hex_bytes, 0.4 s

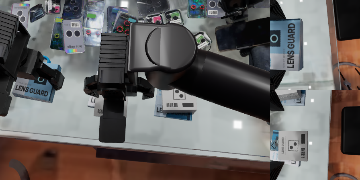R -34 725 214, 0 100 9, -100 0 5, 103. L -244 754 253, 0 100 0, -98 0 20, 94. Camera 792, 0 95 30, 100 0 0

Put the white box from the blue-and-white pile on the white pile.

8198C593D8087C484A00080983180180B80180A1D5
